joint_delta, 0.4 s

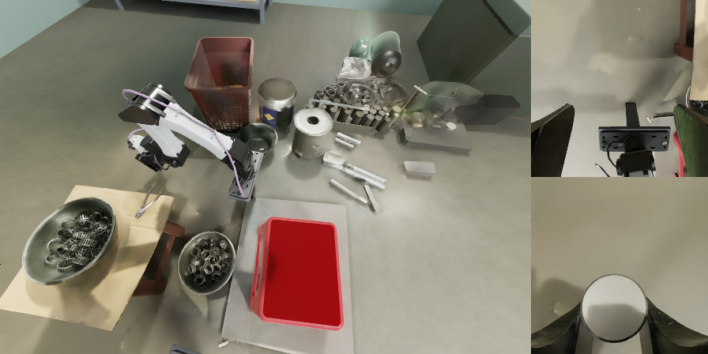R joints -1 145 49 72 0 0, 478 -321 92, 91 -2 -41, -2 -100 0, 34. L joints 11 85 110 -88 5 9, 270 351 510, 46 -1 -89, 0 -100 1, 87. Camera -150 0 811, 11 -46 -88, -97 -24 0

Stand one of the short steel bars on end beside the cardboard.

R500583542544498505484
